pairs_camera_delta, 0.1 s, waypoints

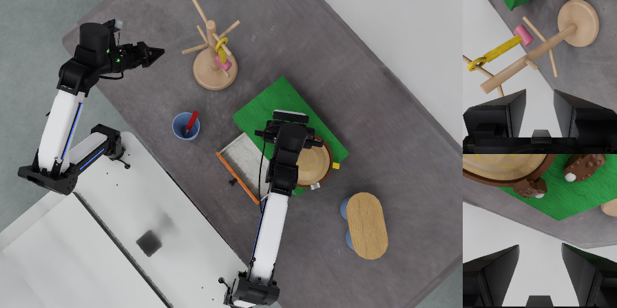R 160 -81 1068, 22 -56 80, -97 -18 14, 54. L -194 -262 1033, 71 -32 63, -68 -9 72, 34. Camera 1286, 0 -11 -99

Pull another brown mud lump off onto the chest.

R: position x=-1 y=+2 z=+0 rotation rx=-3.6 ry=-2.5 rz=-7.4 grip=+1 | L: position x=+0 y=+0 z=+1 rotation rx=+0.0 ry=-0.1 rz=+0.1 grip=+1
